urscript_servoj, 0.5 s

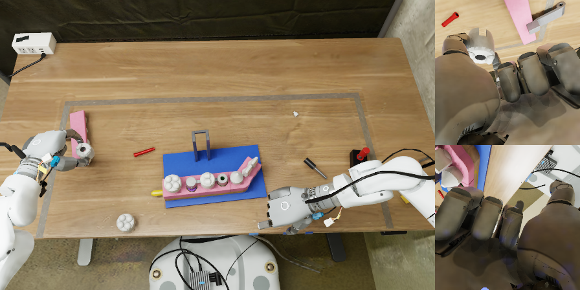R joints -45 -81 -24 -116 -45 65 7, 291 -168 108, 5 0 -100, -27 -96 -1, 51, tips -69 -134 229, -65 -196 230, -31 -146 129, -10 -149 126, 9 -156 117. L joints 80 55 -15 -127 25 26 -29, 505 342 172, 15 -24 -96, 92 40 4, 38, tips -53 141 219, -53 192 221, -20 149 122, 1 151 118, 20 157 110. Camera 107 0 1036, 42 -2 -91, -6 -100 0
servoj([-0.7848, -1.4058, -0.4246, -2.0211, -0.7931, 1.1364, 0.1283]) # right
rq_move(119) # right
set_thumb([-0.069, -0.134, 0.229]) # right
set_index([-0.065, -0.196, 0.230]) # right
set_middle([-0.031, -0.146, 0.129]) # right
set_ring([-0.010, -0.149, 0.126]) # right
set_little([0.009, -0.156, 0.117]) # right
servoj([1.4014, 0.9617, -0.2705, -2.2155, 0.4279, 0.4466, -0.5036]) # left
rq_move(154) # left
set_thumb([-0.053, 0.141, 0.219]) # left
set_index([-0.053, 0.192, 0.221]) # left
set_middle([-0.020, 0.149, 0.122]) # left
set_ring([0.001, 0.151, 0.118]) # left
set_little([0.020, 0.157, 0.110]) # left

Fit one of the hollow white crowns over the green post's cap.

servoj([-0.5626, -1.0210, -0.6461, -1.9857, -1.1021, 1.2548, 0.2604]) # right
rq_move(111) # right
servoj([1.2554, 1.0424, -0.0492, -2.4162, 0.4407, 0.4603, -0.5582]) # left
rq_move(255) # left
set_index([-0.053, 0.191, 0.221]) # left
